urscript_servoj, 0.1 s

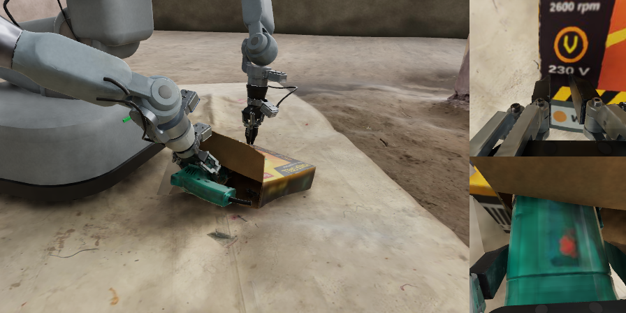R joints -61 44 -14 95 1 -20 -41, 291 -115 99, 10 53 -84, 98 -21 -2, 88. L joints -11 -51 97 -91 -125 30 -28, 337 169 99, -7 -10 -99, -34 -93 12, 19. Camera 627 -885 532, -28 87 -41, 95 31 0
servoj([-1.0606, 0.7613, -0.2450, 1.6648, 0.0180, -0.3507, -0.7080]) # right
rq_move(33) # right
servoj([-0.1836, -0.8955, 1.7006, -1.5811, -2.1834, 0.5281, -0.4876]) # left
rq_move(207) # left

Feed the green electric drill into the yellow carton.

servoj([-1.0521, 0.7767, -0.2508, 1.6592, 0.0131, -0.3615, -0.7069]) # right
rq_move(88) # right
servoj([-0.1818, -0.8967, 1.7009, -1.5800, -2.1841, 0.5286, -0.4874]) # left
rq_move(205) # left
